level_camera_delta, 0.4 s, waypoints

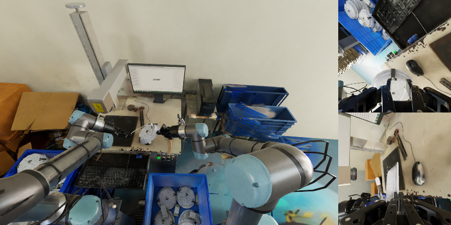R -58 751 513, -81 52 29, 50 85 -15, 5. L -256 752 492, 72 69 10, -54 46 71, 36. Camera 952, 1 73 68, 100 -1 0

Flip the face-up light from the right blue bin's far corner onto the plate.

R494500507499501503495 L557560495500501499499
